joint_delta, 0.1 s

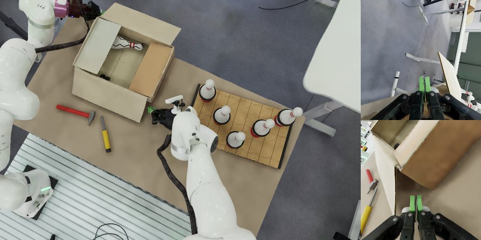R joints -2 29 37 -115 87 147 -87, 535 50 35, 10 88 -46, 66 -41 -64, 1. L joints 7 57 14 -62 -82 111 23, 846 453 35, 48 -74 -47, 26 -40 88, 0. Camera 372 -188 1262, 15 9 -99, 44 -90 -1

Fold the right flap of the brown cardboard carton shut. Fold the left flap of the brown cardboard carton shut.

R521530501529507525493499 L489506496511496516494499
